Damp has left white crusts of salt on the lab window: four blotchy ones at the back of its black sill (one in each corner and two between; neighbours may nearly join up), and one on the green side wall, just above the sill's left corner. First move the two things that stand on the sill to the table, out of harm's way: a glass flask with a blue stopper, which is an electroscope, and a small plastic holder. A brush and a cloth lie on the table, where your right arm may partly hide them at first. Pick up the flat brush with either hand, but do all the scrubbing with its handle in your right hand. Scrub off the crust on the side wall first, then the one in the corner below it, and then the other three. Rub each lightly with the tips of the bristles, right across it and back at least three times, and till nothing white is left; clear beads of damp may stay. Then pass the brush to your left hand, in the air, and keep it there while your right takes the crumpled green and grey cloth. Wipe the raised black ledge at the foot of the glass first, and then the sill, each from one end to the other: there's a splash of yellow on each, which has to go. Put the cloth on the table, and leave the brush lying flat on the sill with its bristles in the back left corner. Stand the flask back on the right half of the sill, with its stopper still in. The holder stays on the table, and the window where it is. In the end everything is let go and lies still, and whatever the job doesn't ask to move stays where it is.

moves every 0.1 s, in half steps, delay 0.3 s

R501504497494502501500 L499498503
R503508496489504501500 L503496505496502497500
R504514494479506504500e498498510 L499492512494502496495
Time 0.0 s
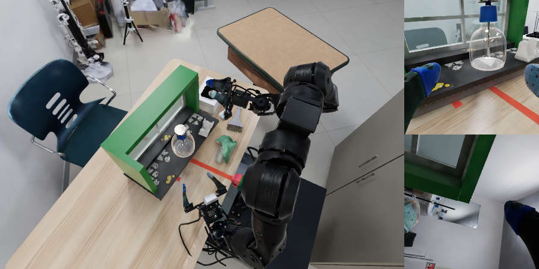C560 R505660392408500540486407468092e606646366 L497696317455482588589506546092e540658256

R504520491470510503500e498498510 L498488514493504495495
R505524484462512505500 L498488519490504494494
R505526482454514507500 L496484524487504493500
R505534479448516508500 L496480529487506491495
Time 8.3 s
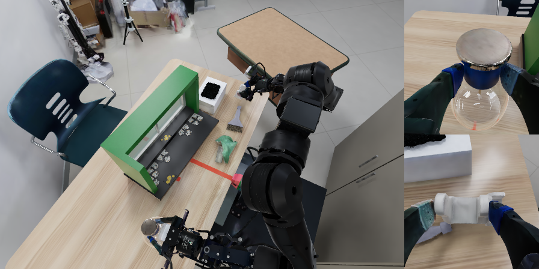C560 R547705430436565542555500584055e607645367 L462684272409530530532500595040e555645244

R505534511 L458530438499482503490
R497524504 L469528460499490503490
R497516504 L477528476
R496510500 L487520491
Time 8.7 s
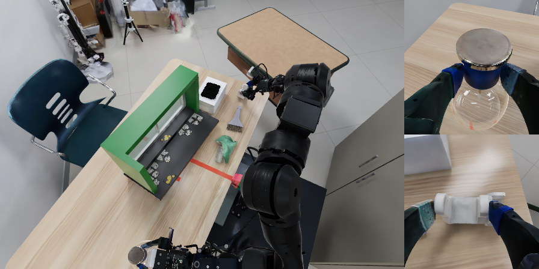C560 R551713436437564544557499582055e602647371 L453691255405530511512501599040e549650246

R496506500 L491516496
R496502500 L494508501
R495500498 L496506502
R496500497 L496504502
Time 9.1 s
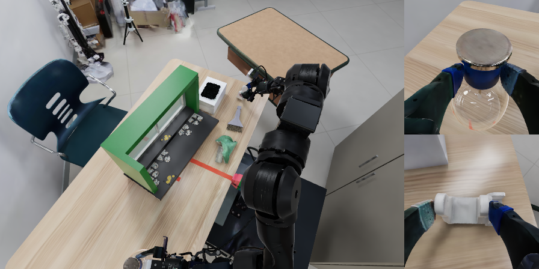C560 R551716436437565544557499582055e599648373 L450695250405529507507501600040e544652248

R496500497e503494505 L498504501
Re503494505
hold
hold
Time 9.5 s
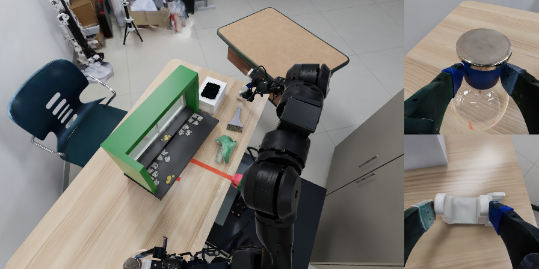C560 R551716436437564544557499582055e599649373 L450696250404529507507501600040e543652248

hold
hold
hold
hold
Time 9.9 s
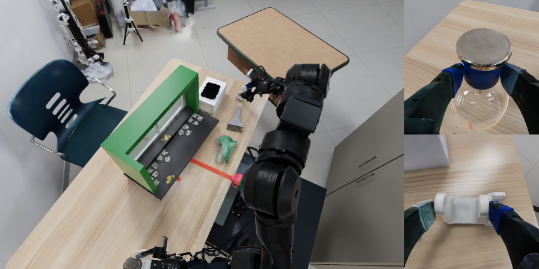C560 R550716436437564544556499583055e599648373 L450696250405529507508501600040e543652248

R500500500499502498526 L500500500500500500529
R501500502499502498526 L500500500500500500529
R498498501501500502518 L500502500499500498522
L502504499501498497505
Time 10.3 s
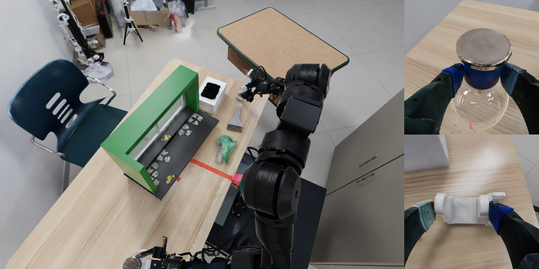C560 R550716436437564544557500582059e599648373 L449696250405529507508501600043e543652248

hold
hold
hold
R500494500 L511500499
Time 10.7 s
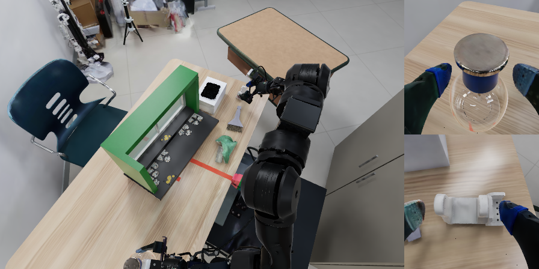C560 R550716436437564544557500582080e599648373 L449696250404529508508501600068e543652248

R501486502 L519496497
R499476498499498498500 L538494499499500498500
R500466500501496497500 L553494498499502494500
R496462493503484496494 L565498515496508484493
R496464484503476492494 L572500524495510476493
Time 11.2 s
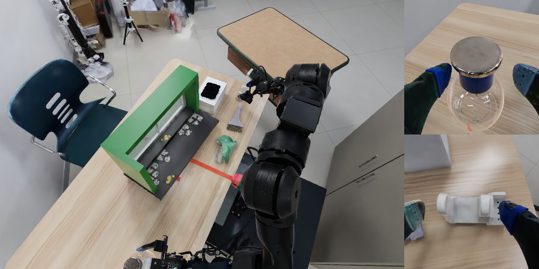C560 R550715435437564543557500582080e601647373 L450694251404528509510501600068e545651247

R494474474503462487492 L571502548493518468490
R493482468503452483495e514452538 L565508559489522461494
R495494462505444478493e506448548 L553508581488526459493
R495502453504436476495 L544506594488530459495
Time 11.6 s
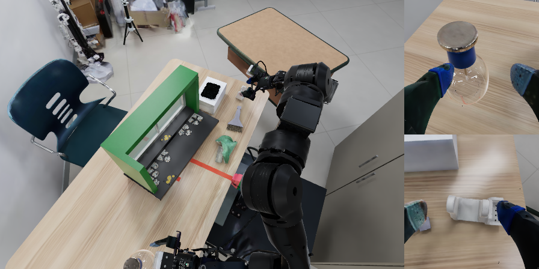C560 R550708432434568533542497591073e605641376 L463693257411542516518503598060e553645244

R494506452504434476493 L539504610489530465493
R494506456505436478495 L535502615489526470495
R491504460505436479493e470462548 L527500623492522475495
R492504462505436479495e465466546 L519492624491520482500
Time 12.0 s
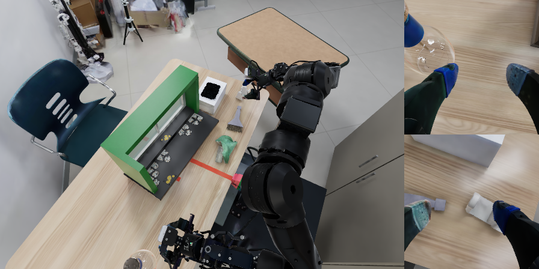C560 R549707424436576510504491599065e605633383 L473695271428565524534503594053e554641241

R494506465504434480493 L512490610494518487500
R489508465500434487495 L504488594498514492500
R488510475500438491493 L498490563498508496500
R490510480498438492495 L498490550501506497500
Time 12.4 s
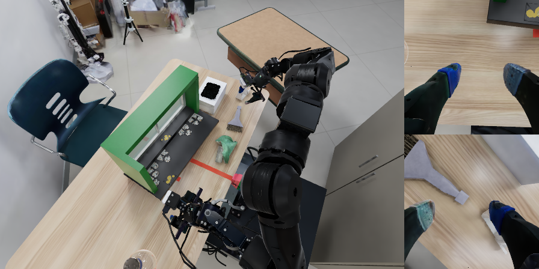C560 R549709414450585484456491590057e600627391 L481697293447581526547502588047e546646242

R490510485497440495495 L495494527
R488512488496442497500 L495496513
R485512487496454500500
R488510490496464500500
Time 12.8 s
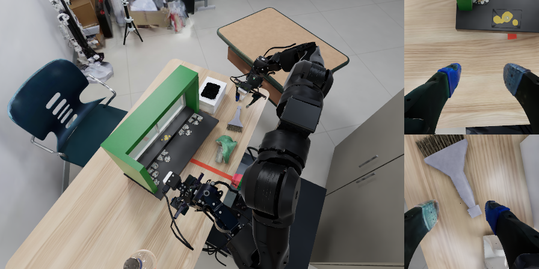C560 R549712407470588463420498559049e590628396 L482696304453584527553502585047e538652246

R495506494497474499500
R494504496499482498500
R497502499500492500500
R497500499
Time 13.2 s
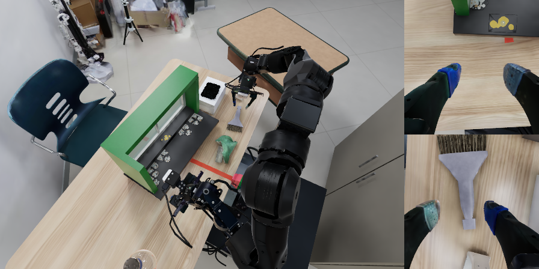C560 R548714404485587453405500531047e581632397 L481695305452583528553502585047e538652247

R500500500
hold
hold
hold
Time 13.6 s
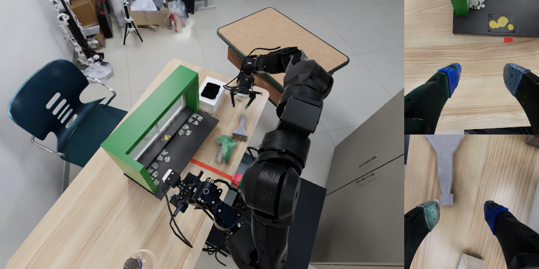C560 R548714404488587452403501525047e579633397 L481695305452583528553502585047e538652247

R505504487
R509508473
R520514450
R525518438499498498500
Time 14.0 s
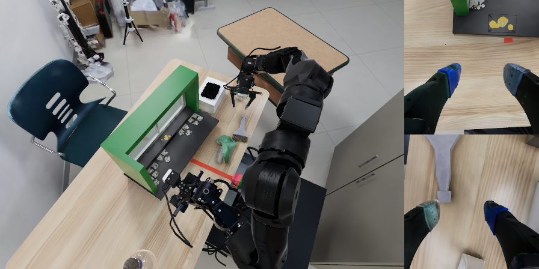C560 R548715404488587452403500525047e580633397 L481695305452583528553502585047e538652247

R521512452
R509520460
R505532464
R504536462
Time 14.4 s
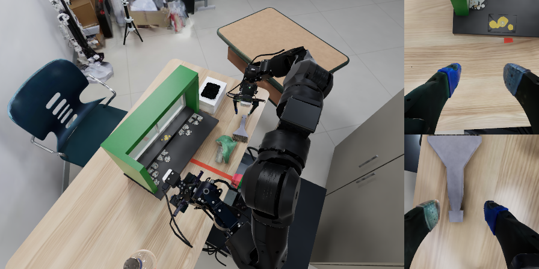C560 R552718393489586451403501524047e585633396 L481695305452583528553502585047e538652247

R496532469e485516496
R495522485e483508502
R500514496
R496506500501500502461
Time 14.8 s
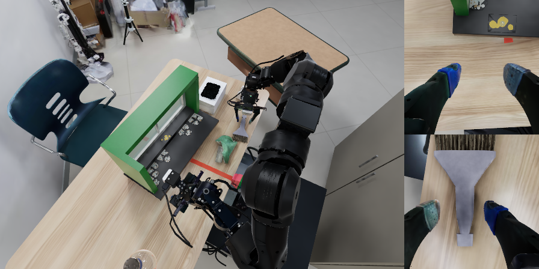C560 R552723388489586451403501524047e586635395 L481695305452583528553502585047e538652247

R496502500500500500461
R497500499500500500476
R497500499500500500488
R499500498500500500488
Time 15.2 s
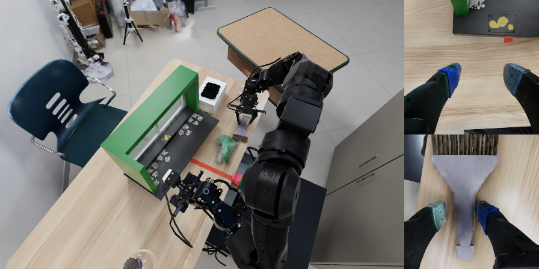C560 R552726387489586451403501524026e584636395 L481695305452583528553502585047e538652247

R499500498500500500488
R500490504
R504480512
R504462522
R506450530
R501456524
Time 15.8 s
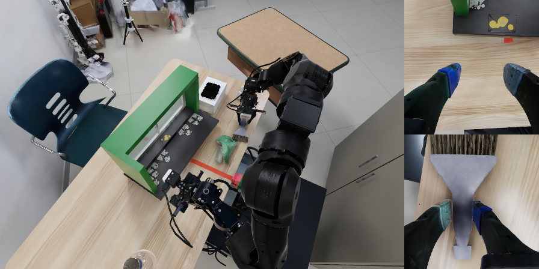C560 R553725387489587451403502524020e584634395 L481695305452583528553502585047e538652247

R500466518
R496482506
R497492504
R496496500
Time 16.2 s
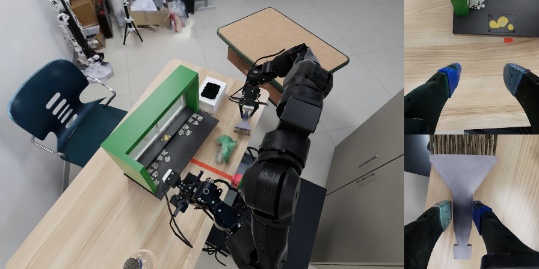C560 R554717392490587452403502524020e586630397 L481695305452583528553502585047e538652247

R498498501
R498498501
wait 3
R491490496499508503490
R486484489499514503490
R475472477500528500490
R467464465499540498490
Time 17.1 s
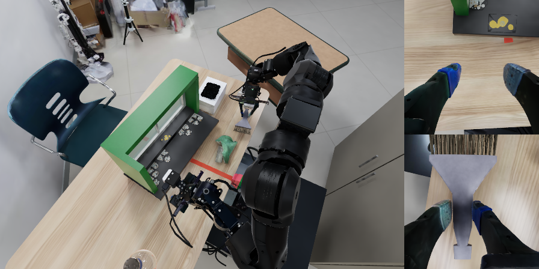C560 R553716392488587452403501525020e587628398 L481695305452583528553502585047e538652247

R452456452498552501490
R446456444497560499490
R441466435496560500490
R438476435496560502490
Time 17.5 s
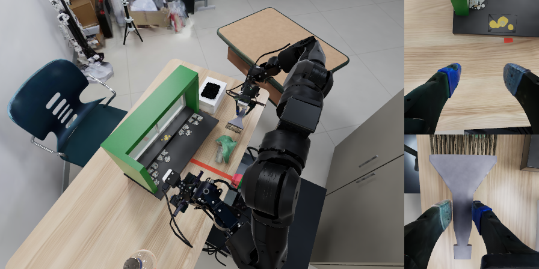C560 R545709388474586457414499550020e591623398 L481695305452583528553502585047e538652247

R437486431496560502490
R430492427495562503490
R429498424493562504490
R427498425495562503490
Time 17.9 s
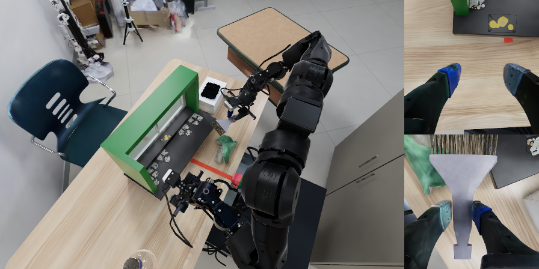C560 R531703379456586475447497584020e593621397 L481695305452583528553502585047e538652247

R422502425495562503490
R415506424496562506490
R417516427496560504490
R421522430496558502490
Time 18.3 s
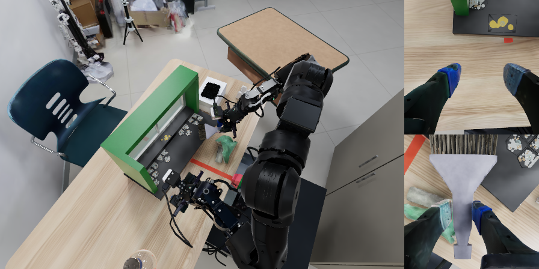C560 R515703367448586498493498600020e589638390 L481695305452583528553502585047e538652247

R431526443498550501490e457576318
R454536447495544498490
R479542466497528495490
R487534478498514496490
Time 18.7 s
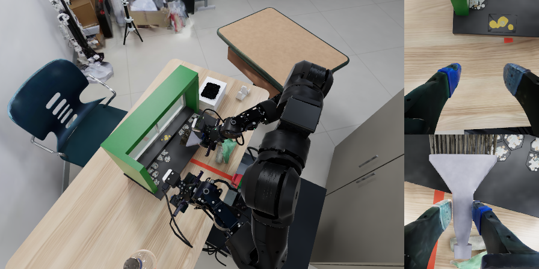C560 R494704352447582521538500592020e574660365 L481695305452583528553502585047e538652247

R495526489499506498490
R497520495e498498465
R500512496e502498468
R504508496
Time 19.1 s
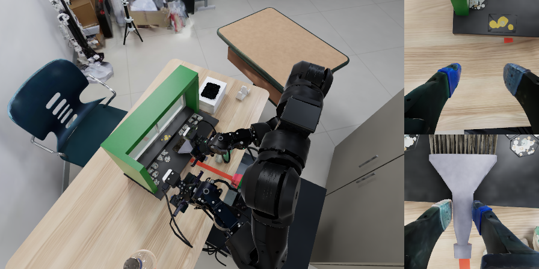C560 R491711348452584527550500587020e570663348 L481695305452583528553502585047e538652247

R504504498
R503502496
R503502496
R503502496
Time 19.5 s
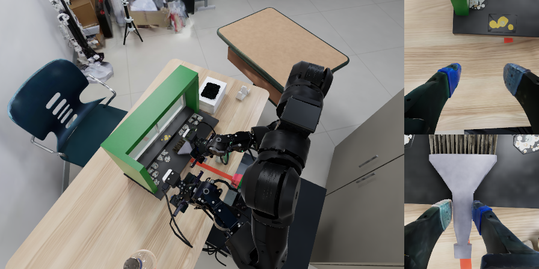C560 R490712348453584527551501586020e570663344 L481695305452583528553502585047e538652247

hold
hold
hold
hold
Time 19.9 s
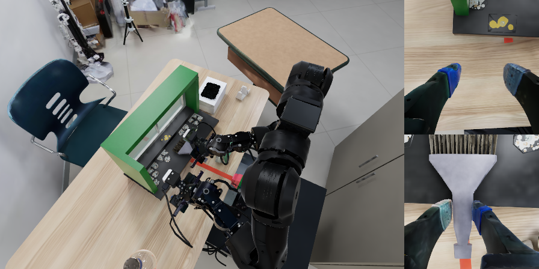C560 R490713348453584527551501586020e570663343 L481695305452583528553502585047e538652247

R500500500500502500521
R499500498500502500521
R499500498500500500515
hold
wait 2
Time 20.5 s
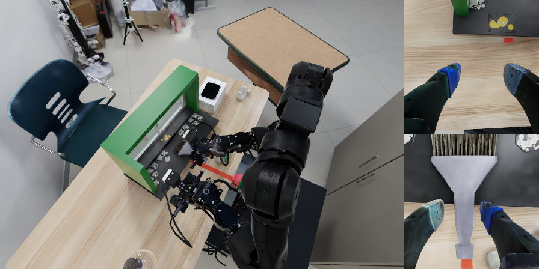C560 R490713347453584527551501586039e570663343 L481695305452583528553502585047e538652247

hold
R505492497
R511484495
R520468495504496500500 L504500507
R529458504508490498500 L507502514
R537454520517480498500e545498509 L513502531
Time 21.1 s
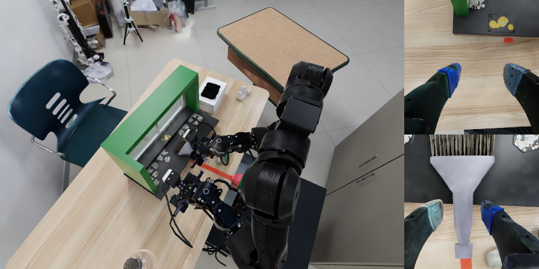C560 R491712347453584528551500586040e571663343 L481695305452583528553502585047e538653247

R542452535528472497500e555494517 L516504541499500498500
R553462552535464494496 L523506560
R550464569542456495500 L525504573501500497500
R551466575547454495500 L531504585
